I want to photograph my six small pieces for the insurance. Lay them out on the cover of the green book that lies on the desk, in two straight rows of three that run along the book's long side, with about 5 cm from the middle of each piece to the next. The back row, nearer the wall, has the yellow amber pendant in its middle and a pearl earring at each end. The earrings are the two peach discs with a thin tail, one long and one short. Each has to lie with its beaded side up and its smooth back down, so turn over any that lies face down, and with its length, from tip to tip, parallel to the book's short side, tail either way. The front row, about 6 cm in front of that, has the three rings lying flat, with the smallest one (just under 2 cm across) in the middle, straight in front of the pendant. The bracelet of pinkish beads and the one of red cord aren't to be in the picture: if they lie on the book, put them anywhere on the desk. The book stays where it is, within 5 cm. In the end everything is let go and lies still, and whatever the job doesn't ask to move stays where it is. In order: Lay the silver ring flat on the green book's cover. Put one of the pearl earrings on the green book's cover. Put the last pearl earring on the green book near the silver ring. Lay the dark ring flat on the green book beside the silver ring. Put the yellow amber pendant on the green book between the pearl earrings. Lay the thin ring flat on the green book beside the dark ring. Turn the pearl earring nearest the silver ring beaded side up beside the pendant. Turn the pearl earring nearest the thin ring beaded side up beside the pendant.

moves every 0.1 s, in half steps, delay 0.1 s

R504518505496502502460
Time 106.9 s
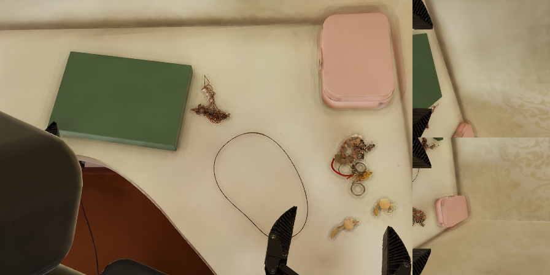C568 R528667293522528594597502476106e489613161 L426670336550530581585499448105e356613217

R506538508494502501460
R515550522486506502460e554540507
R524558531476508505460e574552511
R507524530487500504462
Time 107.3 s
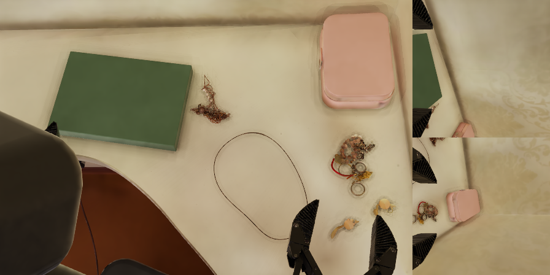C568 R531677295526538589596502472067e493618162 L426670336550530581585499448105e356613217

R516518534487504504473
R527542538474510506484e553574541
R521516534486506502494e558554532
R519512540488504503500
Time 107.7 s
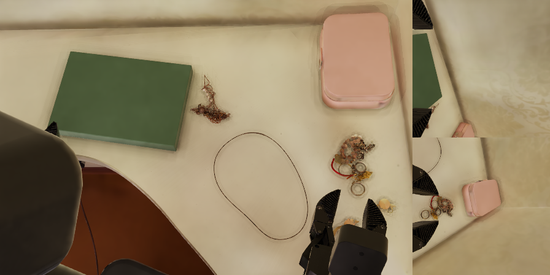C568 R535685301528552581594501467036e502630168 L426670336550530581585499448105e356613217

R525540539475508508500
R524514537487506504500
R526510541490506502500e532558567
R526538532479508508500e534566586
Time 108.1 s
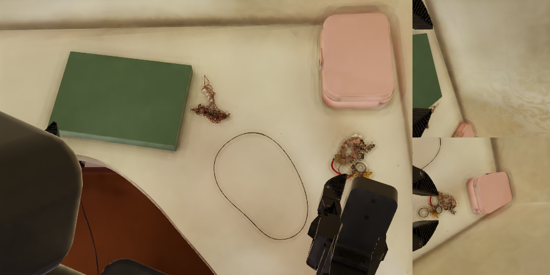C568 R538691307528564572593501463035e507644180 L426670336550530581585499448105e356613217

R528528535485506505500
R524522531490506502500
R514528520493504503500
R510526517493504503500e524514531
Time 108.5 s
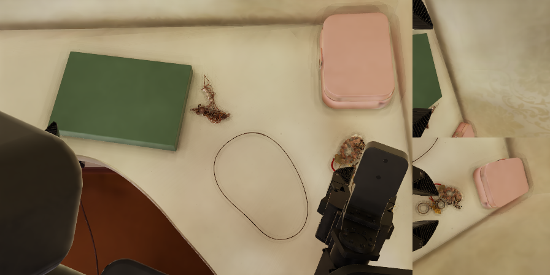C568 R542698312529572563591500458035e511653194 L426670336550530581585499448105e356613217

R507524510493502503500e527508525
R510518511494500501500
R503512507
R501508506
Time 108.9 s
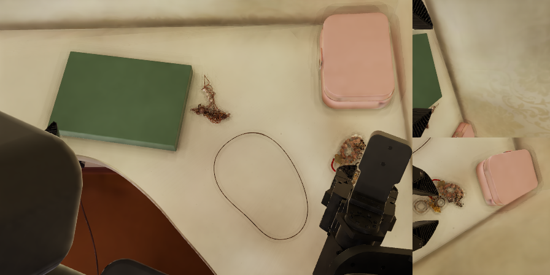C568 R544703314528576559590500457035e514655199 L426670336550530581585499448105e356613217

R499512503e522494494
R501514502e525492492
R501518497498500501500
R499516498
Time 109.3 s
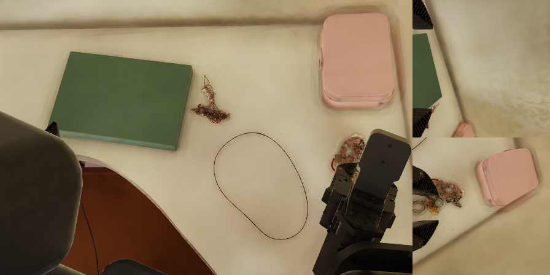C568 R544705315528576559590500457035e517655199 L426670336550530581585499448105e356613217

R499510498
R500504500
hold
hold
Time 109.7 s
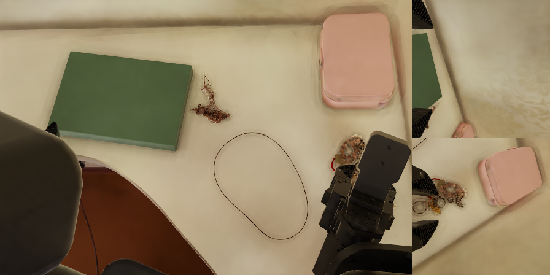C568 R544706314528576558590500457035e517655199 L426670336550530581585499448105e356613217

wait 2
R499506498
R497512499
R496512497
R496512497
R499514498
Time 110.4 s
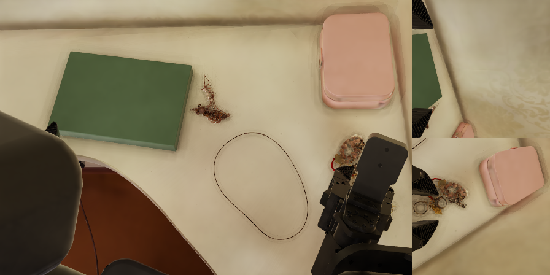C568 R544708315528576559590500457035e517655198 L426670336550530581585499448105e356613217

R497510499e516494497
R499510498e518494496
R499512498
R497514499
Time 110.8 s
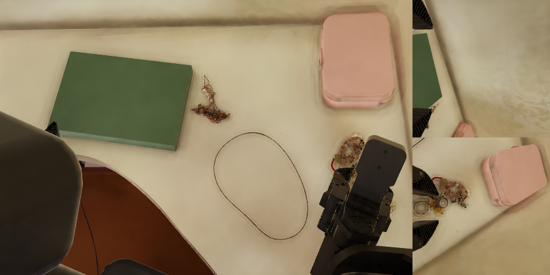C568 R544710315528576559590500457035e519654198 L426670336550530581585499448105e356613217

R497512499
R499510498
R499506498
R499506498
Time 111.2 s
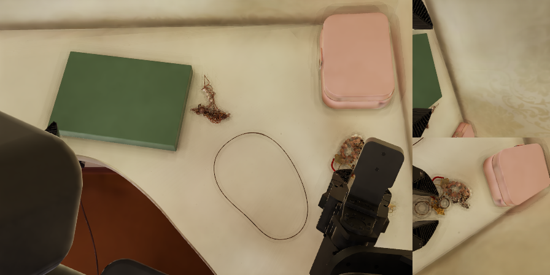C568 R544712315528576558590500457035e519654198 L426670336550530581585499448105e356613217

R499506498
R499506498
R499506498e513496498
R499508498e513496498
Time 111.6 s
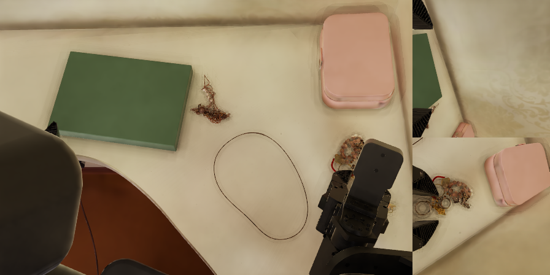C568 R544713315528576559590500457035e520653197 L426670336550530581585499448105e356613217

R499508498
R499506498
R499506498
R499508498
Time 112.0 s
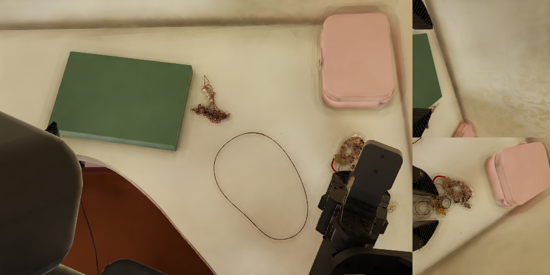C568 R544714315528576559590500457035e521653197 L426670336550530581585499448105e356613217

R498510496
R500500500
R500500500500500500500
hold
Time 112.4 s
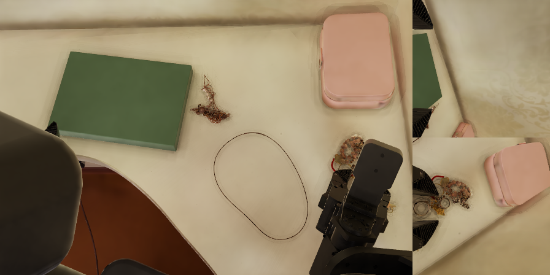C568 R544714315528576559590500457035e521653197 L426670336550530581585499448105e356613217

hold
hold
hold
R499502498500500500479
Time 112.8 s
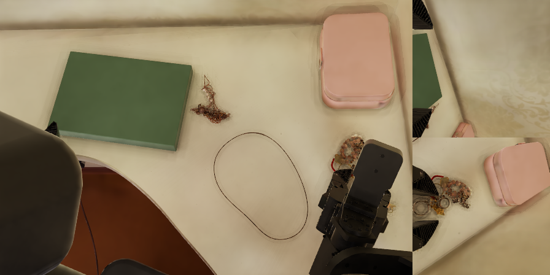C568 R544714315528575559590500457035e521653197 L426670336550530581585499448105e356613217

R499502498500500500479
R499502498500500500484
R501502497500500500492
R501502497500500500492
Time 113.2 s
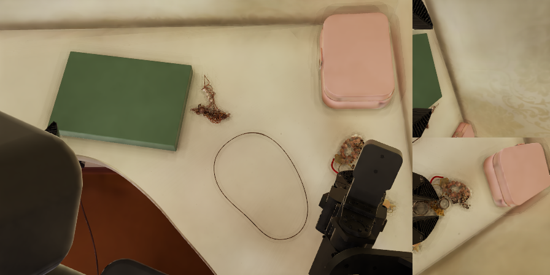C568 R544714315528575560590501457022e521653197 L426670336550530581585499448105e356613217

R502502499498500501492
R500484500
R500464500
R501468506
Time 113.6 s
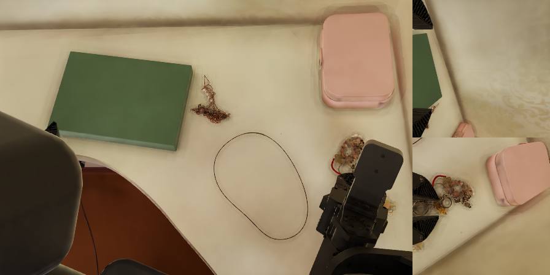C568 R543713314528577558590500457022e521653197 L426670336550530581585499448105e356613217

R504482509
R501492506
R501492506
R501494506
R501492506
R500494504
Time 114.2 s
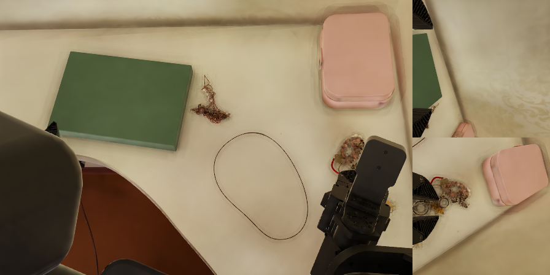C568 R544710315528576558590500457022e521653198 L426670336550530581585499448105e356613217

R500496504
hold
hold
hold
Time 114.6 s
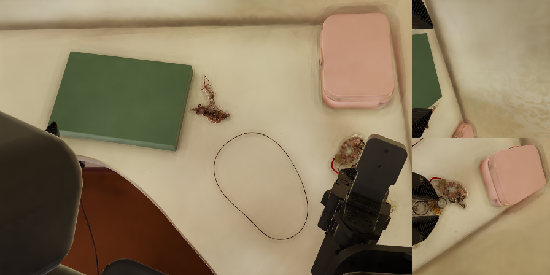C568 R544709315528576559590501457022e521653198 L426670336550530581585499448105e356613217

hold
R483494506500496500490
R466486512500492500490
R444484518500486500490
R433484523500482500490
R445488520499484498490
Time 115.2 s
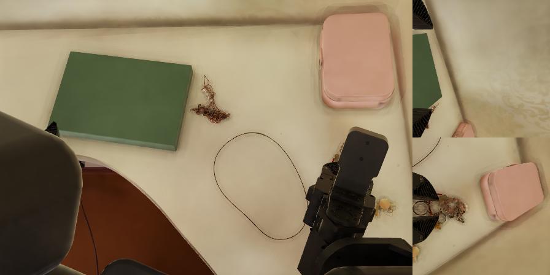C568 R534707318522576561594501465022e521654200 L426670336550530581585499448105e356613217

R448490520501486497490
R440490522499484498490
R431490522500482500490
R432488526502482499490
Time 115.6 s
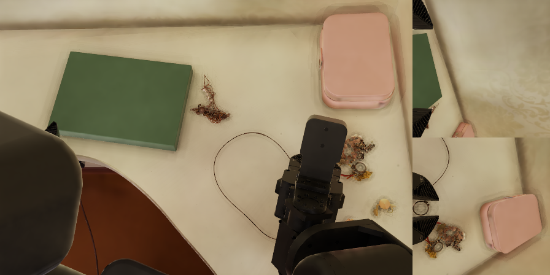C568 R524705322517576563596500473022e521656204 L426670336550530581585499448105e356613217

R432492524500482500490
R434492525500482500490
R434494525500482500490
R432496524499482498490
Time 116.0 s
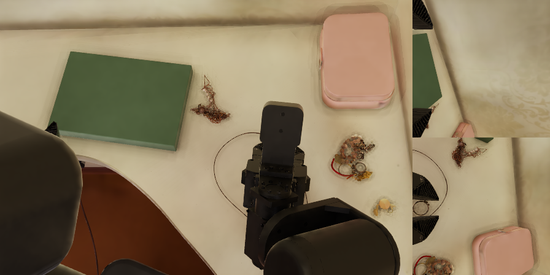C568 R510703327509576565599501486022e521658210 L426670336550530581585499448105e356613217

R433494523499484498490
R433494523500484500490
R432496524500482500490e513506545
R433498523499482498490e516504548
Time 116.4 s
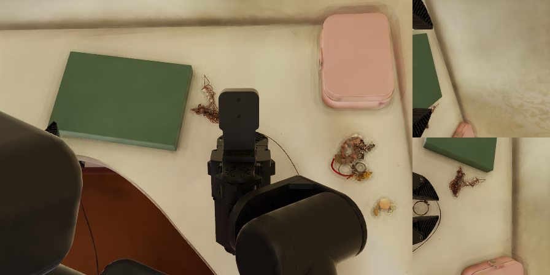C568 R496702332501576565600501498022e520660218 L426670336550530581585499448105e356613217

R437498526499482498490
R432500524500482500490
R433500523500482500490
R435502522499482498490
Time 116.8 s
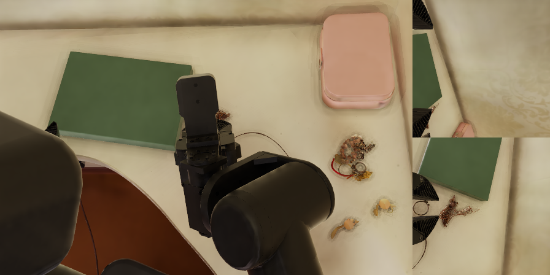C568 R482701337492576565599501511022e521661227 L426670336550530581585499448105e356613217

R434504525499482498490e510496557
R437506521499484498490e515494555
R453516518501486497490
R456524514502488499490
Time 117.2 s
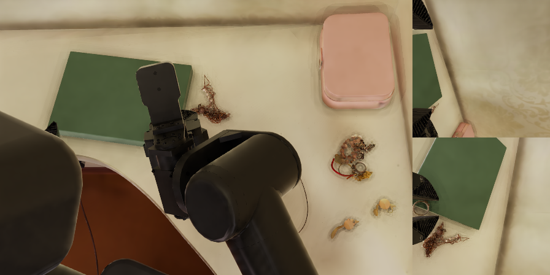C568 R469702341485576563598501522022e521661237 L426670336550530581585499448105e356613217

R477524507499494498490
R494520501
R501510502499500498514e512496507
R502506499499498498512e512496507
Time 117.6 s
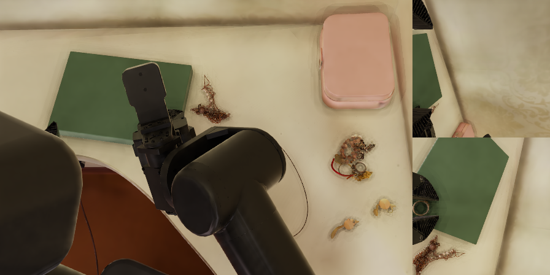C568 R464706343483576563597501526022e522660240 L426670336550530581585499448105e356613217

R504502500499498498509
R504502498
hold
hold
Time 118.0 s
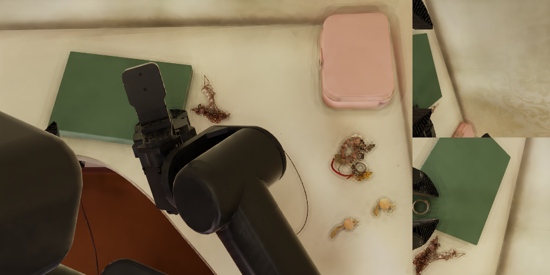C568 R464706342483576562596500527032e523660241 L426670336550530581585499448105e356613217

hold
R502492499
R500482500
R499464503
R499452503
R500442504e506496522
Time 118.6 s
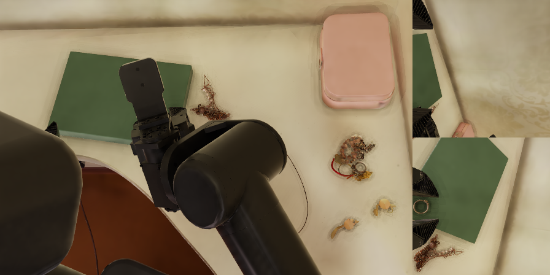C568 R464702342483577562596500527032e522660242 L426670336550530581585499448105e356613217

R501438502e508494525
R508462507
R501486506
hold
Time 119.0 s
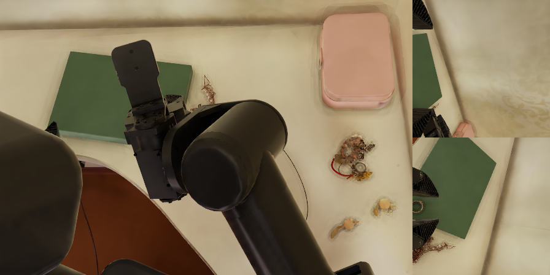C568 R465693342483577562596500527032e521659246 L426670336550530581585499448105e356613217

hold
R503502501501504502500e500502491
R512508503502512504500e497506479
R527516505502524508500e490510460
R542526504503536512500e481512442
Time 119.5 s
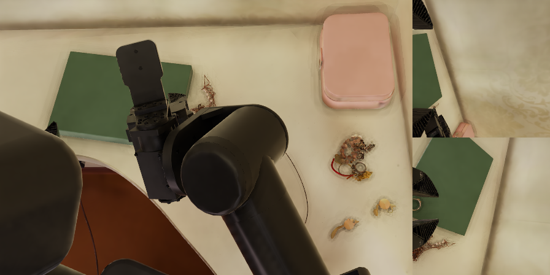C568 R466693344486575564598502520032e520660243 L426670336550530581585499448105e356613217

R559534498503544512500e476512427
R577542485503550512500e470510414
R598544473506558508500e468504405
R614548455506560504500e464498397
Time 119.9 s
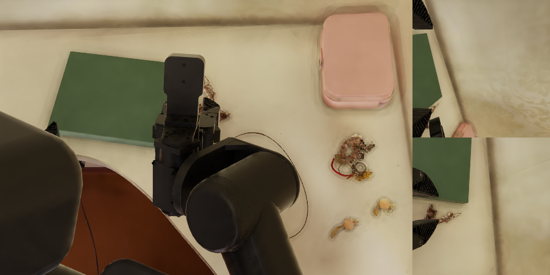C568 R481699345503571570599509486032e515662229 L426670336550530581585499448105e356613217

R624546434506558499500e463488394
R632538415506558495500e462480392
R631528398508554489500e463470394
R625514390508548485500e464464397
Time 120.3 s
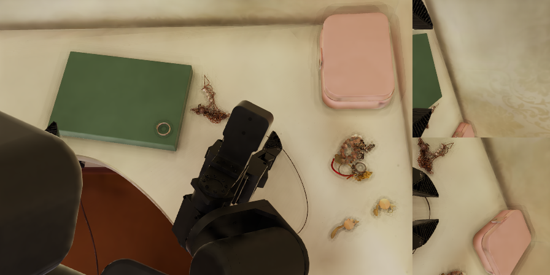C568 R509705332535565567584509447032e508659208 L426670336550530581585499448105e356613217

R610504383507540483500e469458406
R597490387508534480500e473456415
R578482399507526481500e477456429
R557480415503520483500e482462444
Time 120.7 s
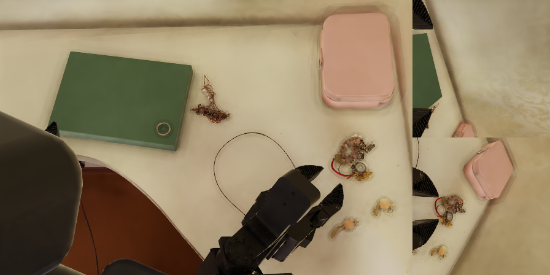C568 R531704311561553558567504426032e502652191 L426670336550530581585499448105e356613217

R541482436503514488500e487470460
R521488461503506492500e492480475
R509494482e497490488
R502500495
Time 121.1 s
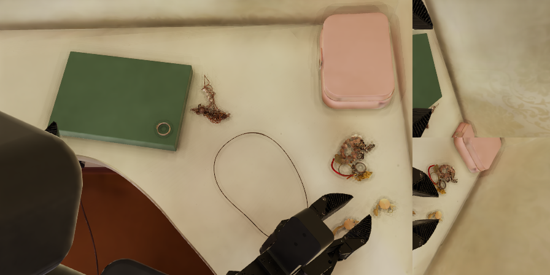C568 R539700300570547554561500420032e500646183 L426670336550530581585499448105e356613217

hold
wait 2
R502504499500496500500
R502512499498492501500
R503512496498494501500e542496495
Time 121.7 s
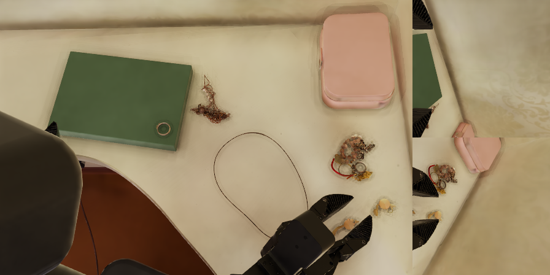C568 R539701300569547555562501422032e501646182 L426670336550530581585499448105e356613217

R501510497498492501500e550494494
R497508504498486501500
R498510501499486503500
R501512497499486503500
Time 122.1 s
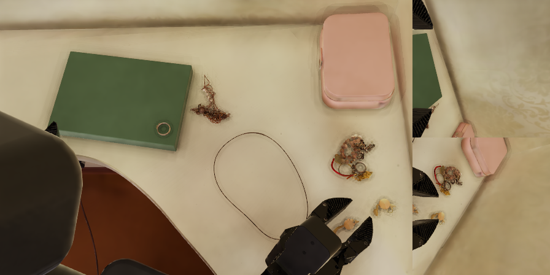C568 R539703300564548560568500427032e509644181 L426670336550530581585499448105e356613217

R501514497498486501500
R501514497498488501500
R501512497498494501500
R503512496498496501500
